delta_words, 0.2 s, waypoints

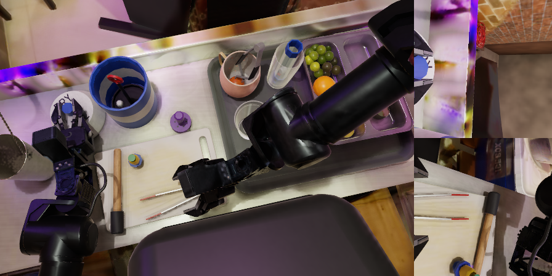R -51 757 44, -68 70 -24, -33 0 94, 70. L -322 751 240, -27 27 93, 96 -1 28, 28. Camera 821, 0 98 22, 100 0 0

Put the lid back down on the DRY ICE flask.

R right 0 tipaway 0 open 1 L left 1 up 28 tipaway 0 close 19
